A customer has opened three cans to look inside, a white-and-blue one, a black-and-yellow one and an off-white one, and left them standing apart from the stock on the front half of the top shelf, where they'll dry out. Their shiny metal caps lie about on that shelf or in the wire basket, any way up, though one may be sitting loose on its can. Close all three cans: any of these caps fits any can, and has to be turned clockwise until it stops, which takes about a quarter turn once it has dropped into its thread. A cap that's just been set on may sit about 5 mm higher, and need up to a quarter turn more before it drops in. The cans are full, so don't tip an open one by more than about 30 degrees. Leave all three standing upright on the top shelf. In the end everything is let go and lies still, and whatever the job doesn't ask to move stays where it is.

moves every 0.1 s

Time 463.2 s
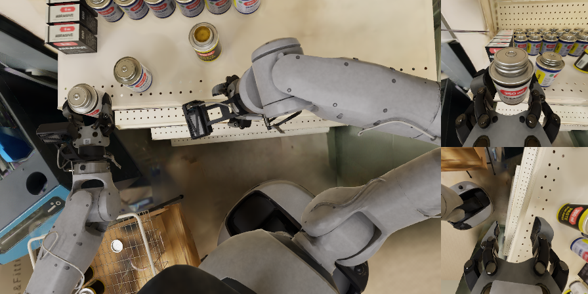C583 R483667280456590501471485594068e586614259 L405659288491502600600499509067e394630153

R484506483504493495500 L525500471502503502490
R490505489503496496500 L516499480
R489505489503496496500 L517504482
R486505487503494496500 L520507479502501502490
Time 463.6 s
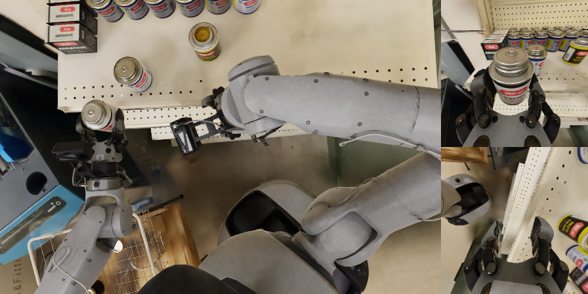C583 R477669274461592502462482591068e578607259 L414661278493500600600501507067e392630147

R484506484503493495500 L527512476502503502490
R489505489502495496500 L517509484
R488504490503495497500 L516513486501501501490
R485504488503495497500 L519517485501501502490
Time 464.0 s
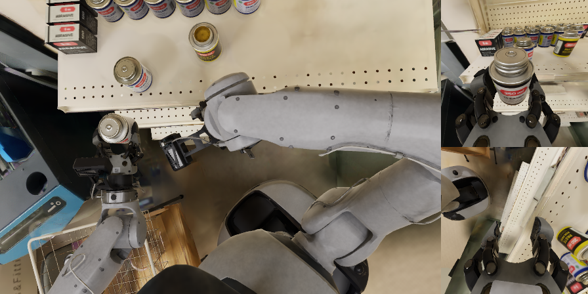C583 R473670270465594503455481587068e572602258 L421664272494498600600504506067e391631146

R483505485504494496500e473482492 L526525483500502502490
R488504490503496496500e480486493 L518516489
R489504490503495496500 L518518490501502501490
R486505488503494496500 L520521489502502502490
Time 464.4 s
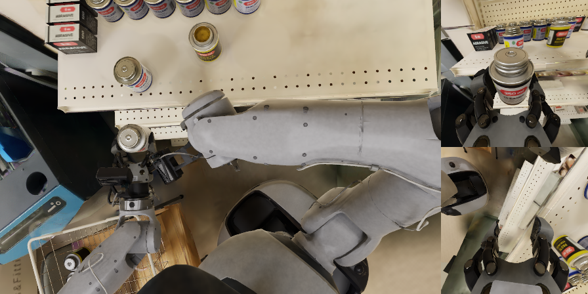C583 R468672265470595505448479583068e563597256 L428672267496497600600506504067e391635148

R483506485504493496500 L525529487501503502490
R488505490503495497500 L518519491
R488506490503496497500 L516520491500502502490e504505514
R485507488503495496500 L519522490501502503490e505507519
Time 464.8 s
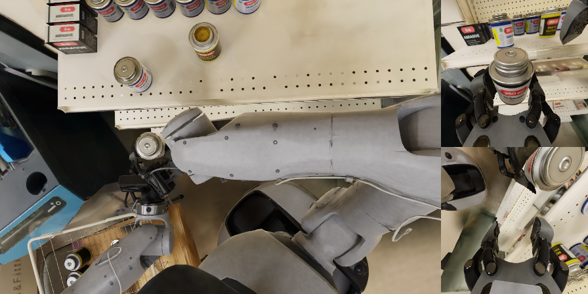C583 R463674260474596507441478578068e555594254 L436681263498495600600509502067e391640152

R482508485504493496500 L524530488500502503490
R487506490502495497500 L517520492
R489509491502496497500 L517521492501502502490
R488511492502496498500 L518520491502502504490e509510521
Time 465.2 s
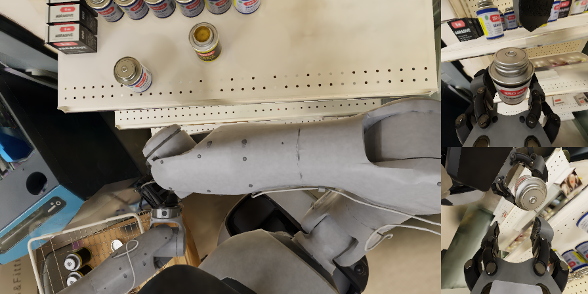C583 R458677255477597509435478573068e546592252 L443690260500494600599513500067e392646158

R488512491503496498500 L520526490501502503490e511510524
R490510493502497498500e481497494 L517520492501502503490
R493506495 L509512495
R495508499 L503504498
